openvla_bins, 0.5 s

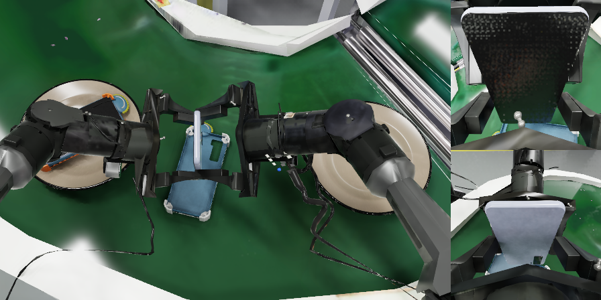R -30 -9 733, -88 8 47, 0 -99 17, 76. L -48 -3 765, 86 9 51, -1 99 -16, 75. Camera 871, 3 -41 -91

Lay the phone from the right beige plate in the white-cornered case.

129 127 129 128 128 128 255 127 129 129 128 128 128 191
